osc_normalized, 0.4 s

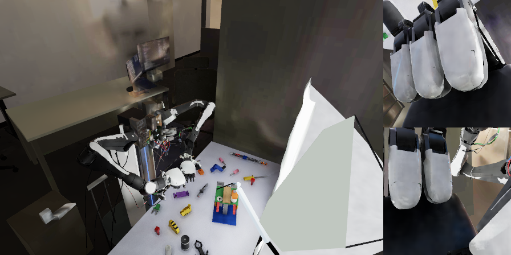R 215 -114 201, -68 52 -52, -58 -82 -6, 95, tips 28 134 76, 31 13 84, 22 77 10, 38 76 -3, 52 74 -17. L 211 27 55, -34 -40 -85, 64 -76 9, 46, tips 32 -103 76, 33 -32 79, 21 -71 12, 36 -70 -1, 51 -70 -13. Camera 782 -809 1092, -45 72 -53, 85 53 0

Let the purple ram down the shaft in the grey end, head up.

[0.000, 0.000, 0.000, 0.000, 0.000, 0.000, -1.00, 0.000, 0.000, 0.000, 0.000, 0.000, 0.000, 0.000, 0.000, 0.000, 0.000, 0.000, 0.000, 0.000, 0.000, 0.000, 0.003, -0.210, -0.005, 0.181, -0.085, 0.039, 0.10, 0.000, 0.000, 0.000, 0.000, 0.000, 0.000, 0.000, 0.000, 0.000, 0.000, 0.000, 0.000, 0.000, 0.000, 0.000]
